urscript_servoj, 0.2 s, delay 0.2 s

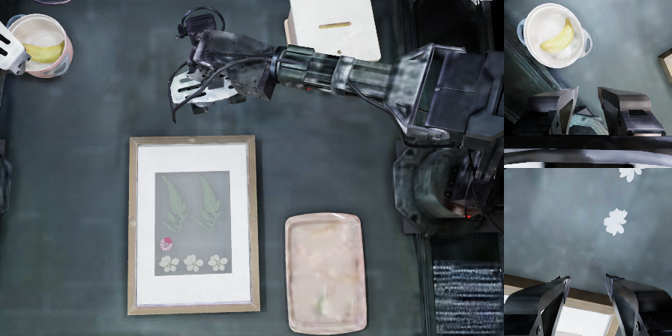R joints -20 26 -6 0 68 56, 154 -24 65, 0 1 -100, 25 -97 -1, 37. L joints 49 -18 32 0 75 -7, 187 303 167, 1 -1 -100, -57 -82 0, 24. Camera -79 -55 810, 14 -4 -99, -1 -100 4
servoj([-0.3507, 0.4479, -0.1040, 0.0055, 1.1937, 0.9753]) # right
rq_move(101) # right
servoj([0.8558, -0.3073, 0.5570, -0.0002, 1.3075, -0.1216]) # left
rq_move(156) # left

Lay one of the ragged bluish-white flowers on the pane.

servoj([-0.4502, 0.4875, -0.1470, 0.0075, 1.2064, 1.0120]) # right
rq_move(100) # right
rq_move(157) # left
